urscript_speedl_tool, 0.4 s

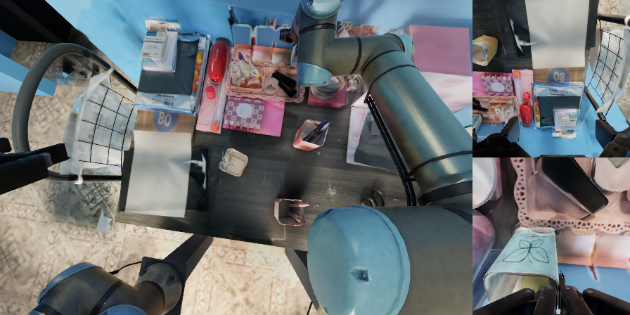R 166 582 492, 6 89 45, -100 3 9, 3. L -311 250 59, 7 87 49, -99 0 13, 88. Camera 688, -7 98 16, 100 7 0

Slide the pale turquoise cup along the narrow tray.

speedl(in_tool([0.000, -0.004, 0.004, 0.00, 0.01, 0.00]), a=5) # right
rq_move(255) # right
speedl(in_tool([0.000, 0.000, 0.000, 0.00, 0.00, 0.00]), a=5) # left
rq_move(0) # left
